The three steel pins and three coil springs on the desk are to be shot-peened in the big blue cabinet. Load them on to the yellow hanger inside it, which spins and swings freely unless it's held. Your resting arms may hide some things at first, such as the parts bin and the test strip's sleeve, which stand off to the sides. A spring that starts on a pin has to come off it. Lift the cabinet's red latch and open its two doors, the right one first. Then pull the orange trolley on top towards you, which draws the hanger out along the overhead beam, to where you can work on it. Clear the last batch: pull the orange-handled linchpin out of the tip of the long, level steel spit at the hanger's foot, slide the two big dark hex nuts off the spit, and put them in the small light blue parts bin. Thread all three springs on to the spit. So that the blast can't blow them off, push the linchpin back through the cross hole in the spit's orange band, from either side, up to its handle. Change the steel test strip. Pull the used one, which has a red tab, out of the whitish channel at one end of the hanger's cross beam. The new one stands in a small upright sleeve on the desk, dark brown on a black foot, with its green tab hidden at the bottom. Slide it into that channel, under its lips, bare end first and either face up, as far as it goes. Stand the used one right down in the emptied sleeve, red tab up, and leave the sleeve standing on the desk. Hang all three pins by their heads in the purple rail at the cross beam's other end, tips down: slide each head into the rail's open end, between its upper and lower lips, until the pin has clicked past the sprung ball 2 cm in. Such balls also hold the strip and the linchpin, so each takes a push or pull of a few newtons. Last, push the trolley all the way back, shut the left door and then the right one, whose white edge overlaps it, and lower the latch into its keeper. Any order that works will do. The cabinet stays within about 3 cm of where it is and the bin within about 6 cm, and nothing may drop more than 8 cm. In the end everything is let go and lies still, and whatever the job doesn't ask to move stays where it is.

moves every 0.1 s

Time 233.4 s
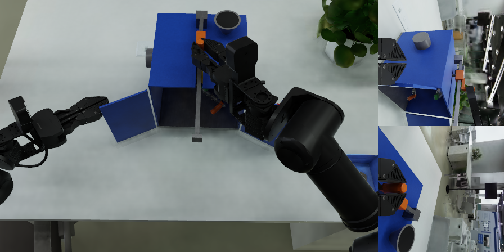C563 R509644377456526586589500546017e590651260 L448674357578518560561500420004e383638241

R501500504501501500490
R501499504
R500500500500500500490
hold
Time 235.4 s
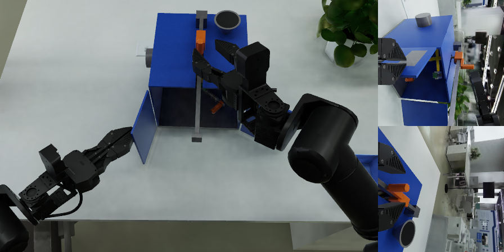C563 R513639369456525586589500546050e596651256 L467674334566517573574501433004e376632228

R518502471500498500500 L533500492500492500500
R518504474 L535499492500493499500
R519509476500498500460 L532499496499494499500
R519513473501498500460 L530500502499493499500
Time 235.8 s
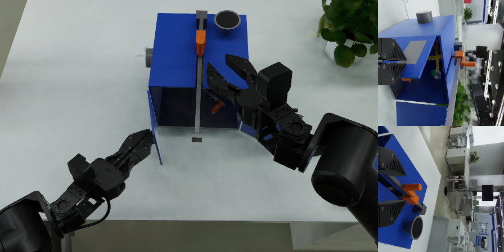C563 R520641359453524585588500548033e605652248 L479674333556518581582500443004e379637231

R522518471500497500466 L533498503500493499500
R513513481500498500484 L522498501500496499500
R515513484500499499495 L520498506500497499500
R518514478500497500500 L521499513500494500500
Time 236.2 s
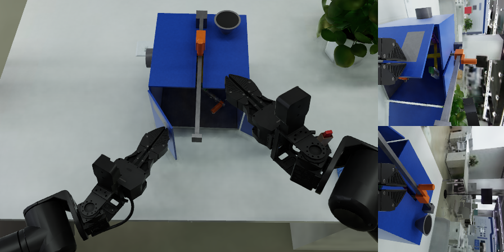C563 R525645351451524584586500550005e613652238 L487674335550518585586500449004e383643236

R525519475500497500500 L527497515501493500500
R516514484 L517497510501496500500
R516516484499498499500 L513498511500497499500
R520515480500497500500 L511499517500495500500
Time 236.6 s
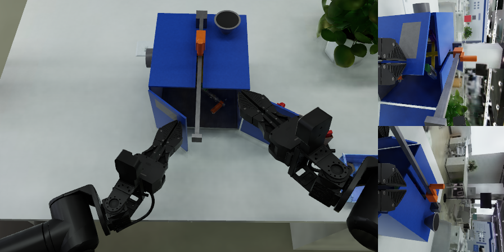C563 R533650343447522582584500554005e622648225 L495674340543517589590500456004e391650242

R527521478500497500500 L515497520500495500500
R516517485 L509497513500497500500
R517519487499498499500 L506497512501497499500
R522518484500497500500 L505499515500496500500
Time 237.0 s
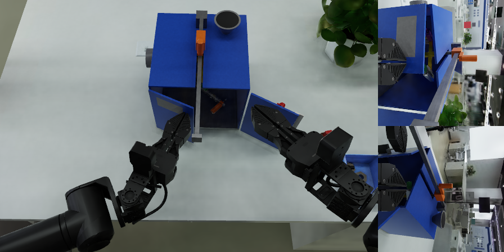C563 R541655336444521580582500558005e629641215 L500674346538518591592500461004e397653247

R530524483499497500500 L507498517500496500500
R520520489 L503497512501497499500
R521521492499499499500 L502498510500497499500
R524519491501497500500 L502499512500497500500
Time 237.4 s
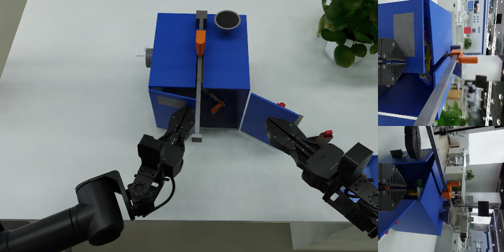C563 R549661332440519578579500561005e633634208 L502674350534517592594500465004e402655250

R532526490499497499500 L503498514500497500500
R521520493 L500498510
R521518497499498500500 L500498508
R525519498501496501500 L500499508500498500500
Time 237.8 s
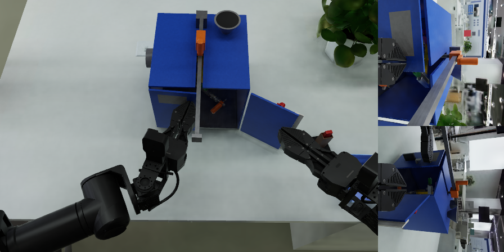C563 R558667329436519575576500565005e634632204 L502674354532518593595500467004e404656252

R535525500500498500500 L500499508
R522517500 L500499505
R521516503500498500500 L499499503
R524517506501496501500 L499498502
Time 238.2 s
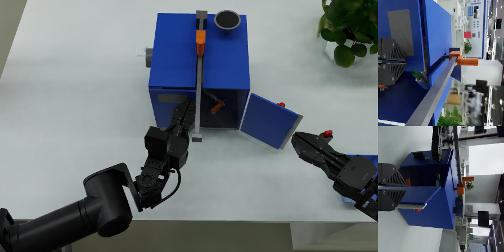C563 R568674329433518572573500568005e632635203 L503674355531518593595500468004e405656253

R533524509500498501500 L499498502
R520514506 L499498502
R516513514500499500500 L499498502
R515514521501497500500 L499498502
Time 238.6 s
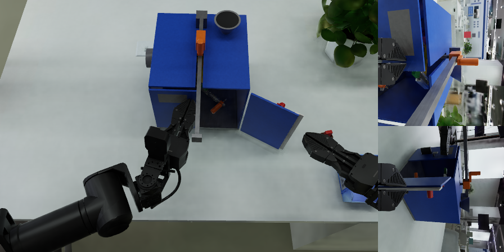C563 R576681333431518570571500571005e629641205 L503674355531518593595500468004e406656253

R514512519 L499498502
R500504521 L499498502
R490502523 L499498502
R487500523 L499498502
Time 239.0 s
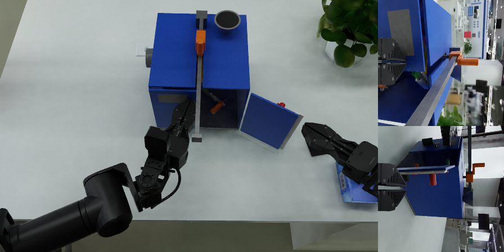C563 R577683342431517570571500570005e625648212 L503674355531518593595500468004e406656253

R491499515 L499498502
R491500510 L499498502
R490501508 L499498502
R490501507 L499498502
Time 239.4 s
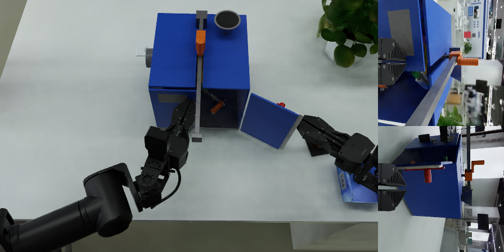C563 R573682346431517570571499571005e623650216 L503674355531518593595500468004e406656253

R492501505 L499498502
R493502504 L499498502
R493503504 L499498502
R494503504 L499498502
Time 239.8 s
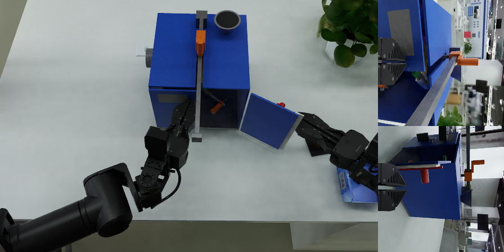C563 R571682348430517570571499571005e622652218 L503674355531518593595500468004e406656253

R494502504 L499498502
R496502503 L499498502
R497502501 L499498502
R498503499 L499498502
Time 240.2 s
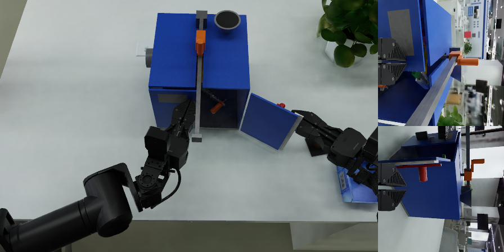C563 R570682350431517570571499570005e621652219 L503674355531518593595500468004e406656253

R498503499 L499498502
R498503499 L499498502
R498503499 L499498502
R499503499 L499498502
R499502499 L499498502
R500502499 L499498502
L499498502
L499498502
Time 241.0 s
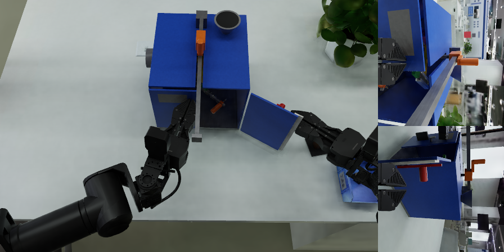C563 R570682349431517570571500570005e621652218 L503674355531518593595500468004e405656252

R496501492500498500500 L494496488
R493502485 L489494474
R492502482499498500500 L488494465
R495501488 L495496477
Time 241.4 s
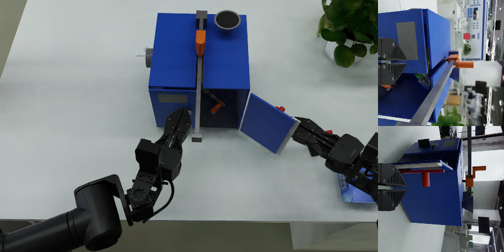C563 R567683345429518568569500572005e623651215 L498672346531517594595500469004e399654248

R493499486500501500500 L488499482
R488499479500503500500 L477499480499500500500
R484500473500502500500 L472500477
R480501473500503500500 L473499477498500500500
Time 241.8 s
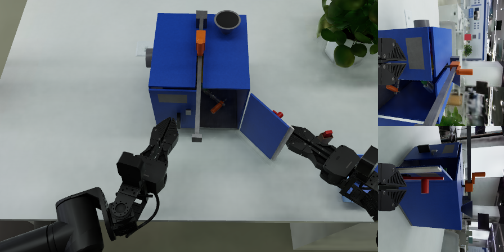C563 R563683338433517572573499569005e625648209 L489672339530519594595501469004e391650241

R477501475500504500500 L471500479497500500500
R474501474499503501500 L470500479
R483500484 L482499487
R481500488500503500500 L482500487498500500500
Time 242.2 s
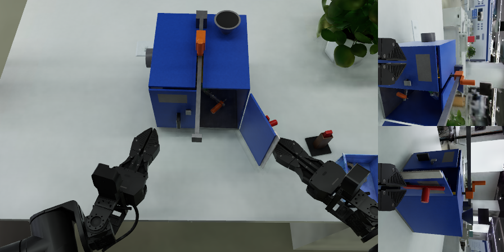C563 R555683331437517575577500564005e626647204 L479672332530521593595500469004e382642234

R476500489500506500500 L476499482
R466500483499505501500 L469499480498500501500
R477500488 L482500486
R477499494500504501500 L482501486
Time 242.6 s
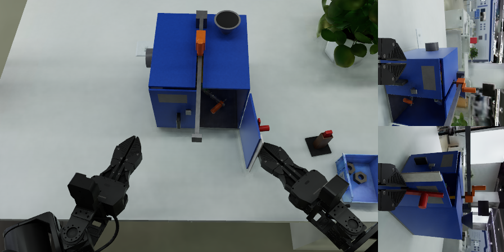C563 R547683327443518580581500558005e624650202 L469671327530523593595500469004e376633226

R473501498500507500500 L476501482498501500500
R463498495500507501500 L468503480497500501500
R476497497500504501500 L481501487
R474497502500504501500 L495502494
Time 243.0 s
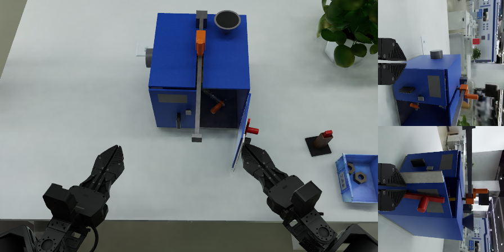C563 R537684327451518585587500550005e618658202 L459672321529525592595501469004e372624220

R470499509500508500500 L502500498
R464495507501507502500
R467495512501507502500
R468497518500507501500
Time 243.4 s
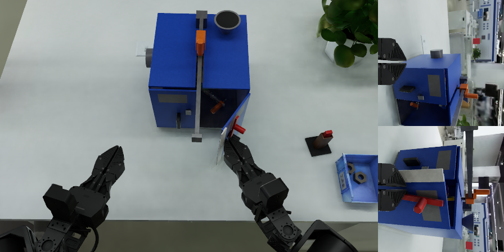C563 R526684332461518591592500539005e606668207 L460672321530525592595500469004e372624220

R471497518500506501500
R475497521500506501500
R479499524500506500500
R484499519500504500500
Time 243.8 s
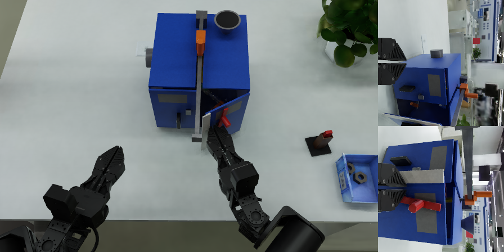C563 R517683341469518594595500531005e594675215 L460672321530525592595500469004e372624220

R489498517500504500500
R492499516500504500500
R492499515501503501500
R494500511
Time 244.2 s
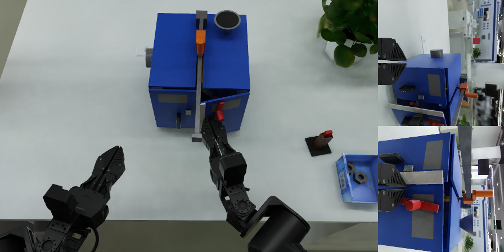C563 R514683347474517595596500526005e587677220 L460672321530525592595500469004e372624220

R496501509500502500500
R498500508
R497500507500502500500
R498500507
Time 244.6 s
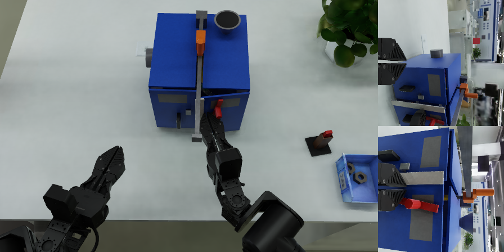C563 R514683350477517596597500524005e584677222 L460672321530525592595500469004e372624220

R497500507
R498500507500501500500
R499500504
hold
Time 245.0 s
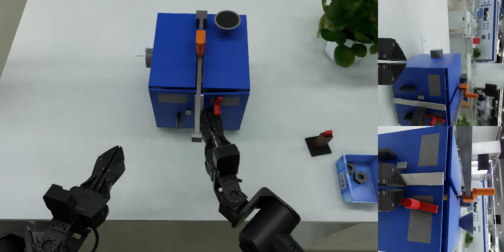C563 R513683352478517596597500523005e582677223 L460672321530525592595500469004e372624220

hold
hold
R499500502
R499500503
R500500504499501500500
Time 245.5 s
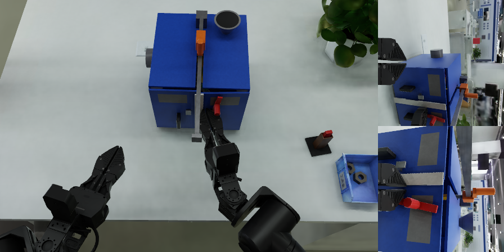C563 R513683353478517596597500522005e582677224 L460672321530525592595500469004e372624220

R500500504
R500500504
R501500504
R501499504500501500500e503497508
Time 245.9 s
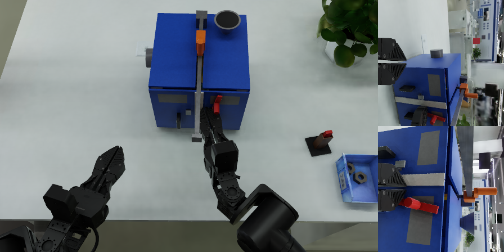C563 R513683354478518596598500522005e581677225 L460672321530525592595500469004e372624220

R501499504e504496508
R500500500
hold
R500500498
hold
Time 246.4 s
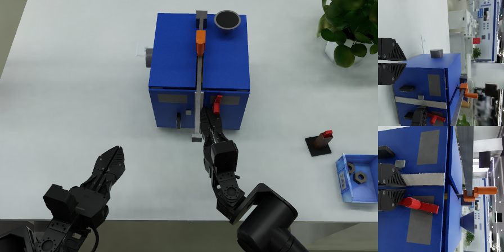C563 R513683354479518596598500521005e583677226 L460672321530525592595500469004e372624220

R499499484500500500534
R499499469500500500534
R497502472499499500526
R501498476500500501510
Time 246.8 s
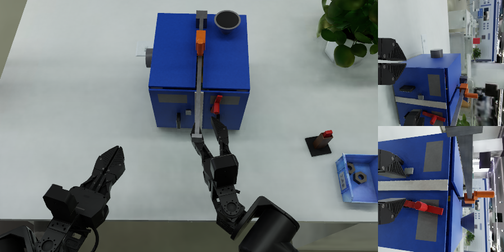C563 R513683345480518596598500521037e585677221 L460672321530525592595500469004e372624220

R506492478502501501500
R504494481
R513486489504502501500
R522473495508505501500
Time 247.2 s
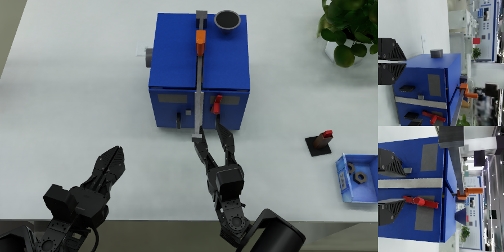C563 R515679339481514597598501519038e588677216 L460672321530525592595500469004e372624220

R517481498506504501500
R506494499
hold
hold
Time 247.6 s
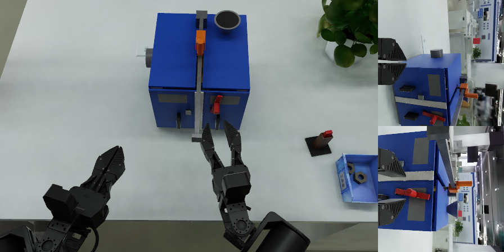C563 R519674339484509598599500516038e590676215 L460672321530525592595500469004e372624220

hold
R500499512
R499498524
R500497530
R500496531501501499500
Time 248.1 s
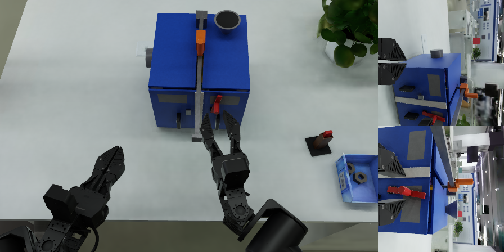C563 R519674347484509598599500516038e587677220 L460672321530525592595500469004e372624220

R500498519
R500498507
hold
hold
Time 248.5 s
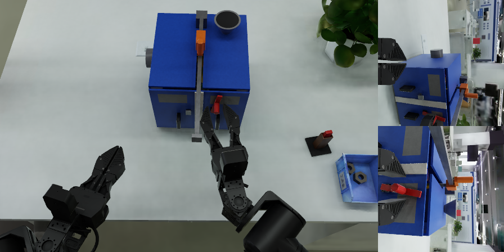C563 R520674351485509598599499515038e586676223 L460672321530525592595500469004e372624220

R500500500500500500476
R500500500500500500476
R500500500500500500481
R500500500500500500493
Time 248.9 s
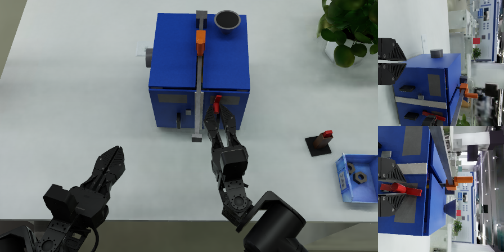C563 R520674351485509598599499515019e586676223 L460672321530525592595500469004e372624220

hold
hold
hold
R499500500500500500506
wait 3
R492501500
R485502501
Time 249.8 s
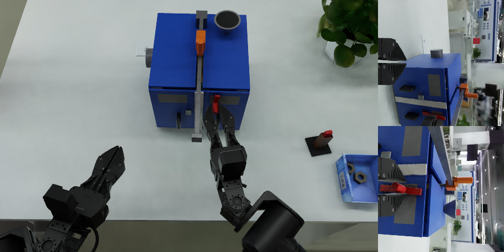C563 R518674351486508599599499515019e584677223 L460672321530525592595500469004e372624220

R480505501
R479508500
R480513499
R482517499
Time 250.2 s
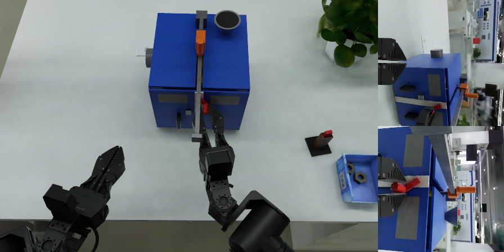C563 R512676351486508599599499514019e580678225 L460672321530525592595500469004e372624220

R487519499e497499507
R491517499e501498507
R493516499
R495515498
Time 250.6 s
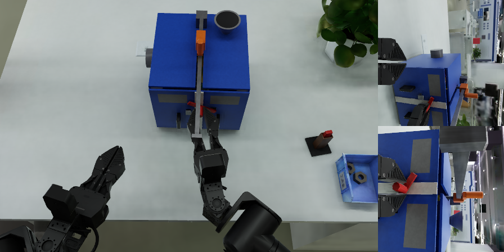C563 R509680352486507599599500514020e579677226 L460672321530525592595500469004e372624220

R497515498
R498515498
R499516498e503498504
R499517498e504498505
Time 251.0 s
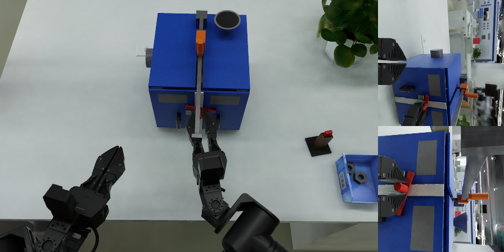C563 R508683351485507599599500515019e579677227 L460672321530525592595500469004e372624220

R500514499
R501509500
R501505500
R501503500
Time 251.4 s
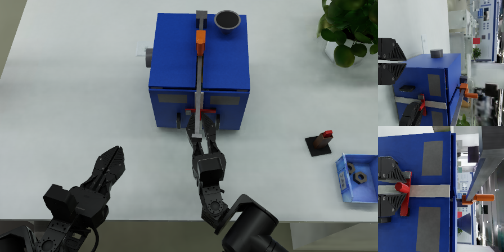C563 R508686351485508598599500515019e579677227 L460672321530525592595500469004e372624220

R501503500
R501503500
R501503500
R501503500
R501503500
R501502500
R501502500
R501502500500500500521
R501502500500500500521
R500500499500500500516
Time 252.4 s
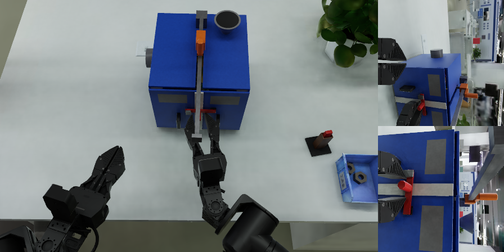C563 R509687351485509598599499515035e579677227 L460672321530525592595500469004e372624220

R499497499500500501506
R499497499
R498496499
R499496500
R499496500
R499496499
R498496499
R502495485
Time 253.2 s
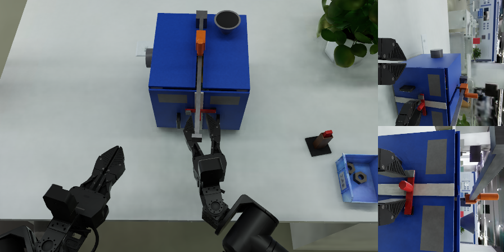C563 R509687350485509599599500515038e580677226 L460672321530525592595500469004e372624220

R505493471
R503495473
R509494476500498500500
R518491475499498500500
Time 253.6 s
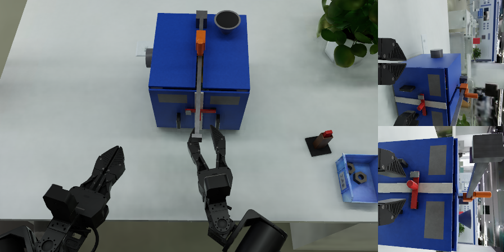C563 R513686340484510598599499516038e587676220 L460672321530525592595500469004e372624220

R517492479
R520490482499499500500
R525489481498498500500
R528488482499498500500
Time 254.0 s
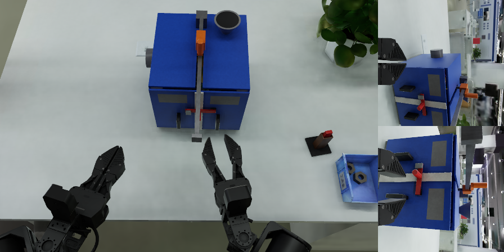C563 R522683332483513598598499518038e599672214 L460672321530525592595500469004e372624220

R527488481499498500500
R528488480498497500500
R526487482
R526488482499498500500
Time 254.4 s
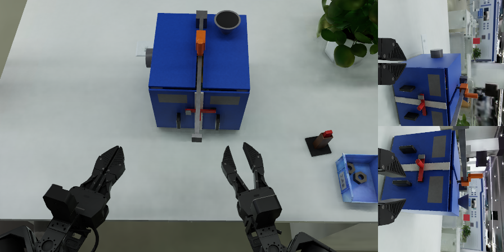C563 R533680325480516597598499521038e612664208 L460672321530525592595500469004e372624220

R526489480498498500500
R525489482498498500500
R514492489
R511493491500498500500
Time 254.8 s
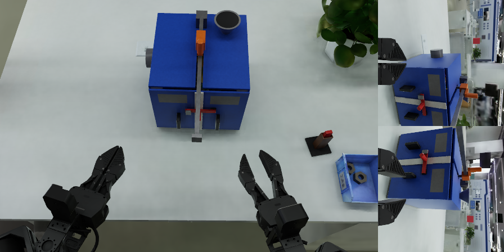C563 R541678319478519596597500523038e622653205 L460672321530525592595500469004e372624220

R511492491
R511493491
R508494492499499500500
R507495493e511481503
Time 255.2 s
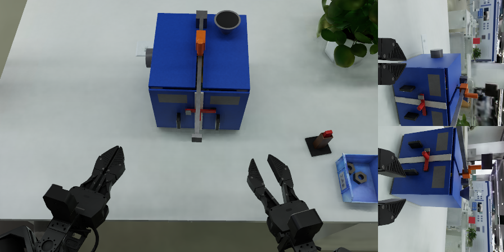C563 R546677316477520595597499524038e627646204 L460672321530525592595500469004e372624220

R505493495
R503495495
R503495494500499501500
R504495495
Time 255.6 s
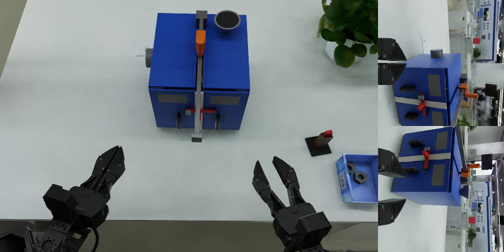C563 R548676314476521595597499524038e630641204 L460672321530525592595500469004e372624220

R503495496500499500500
R501496498
R498495499
R498496499
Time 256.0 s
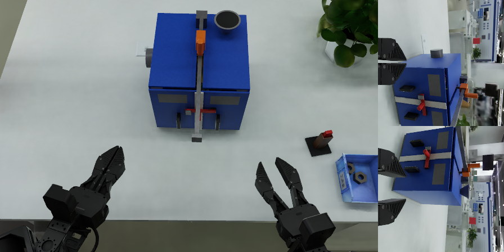C563 R549676313476521595597499525038e631638205 L460672321530525592595500469004e372624220

R498496500
R498496500
R498496500
R498496500
R498496500
R498496500
R498498500
hold
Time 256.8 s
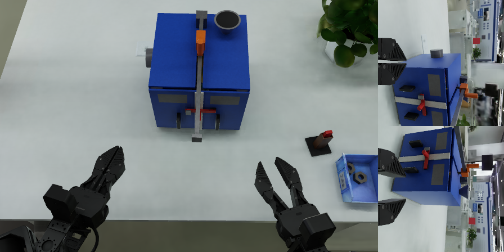C563 R549675313476521595597499525038e631638204 L460672321530525592595500469004e372624220

hold
hold
hold
hold
